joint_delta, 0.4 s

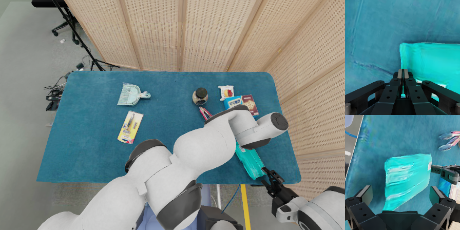R joints -2 5 -48 -164 92 132 62, 293 -422 70, 65 33 -69, 61 32 72, 85. L joints -37 58 -21 -73 22 127 -44, 461 -336 34, 0 0 -100, -89 -46 0, 1. Camera 240 16 860, 37 5 -93, 13 -99 0

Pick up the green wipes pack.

R503524509510511495500500 L498508503502501505498499
